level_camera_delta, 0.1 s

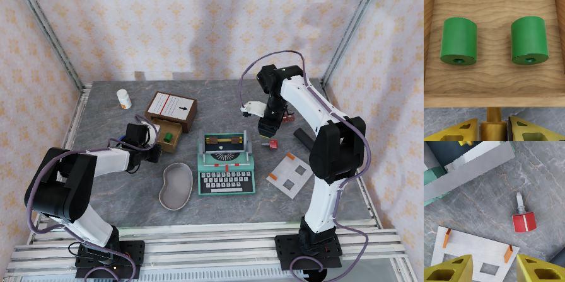R 202 709 523, 0 100 2, 40 -2 92, 28. L -208 822 516, 17 77 62, 96 0 -26, 16. Camera 866, 1 83 56, 100 -1 0

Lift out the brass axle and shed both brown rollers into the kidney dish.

R459490498496484499499 L500500500500500500488
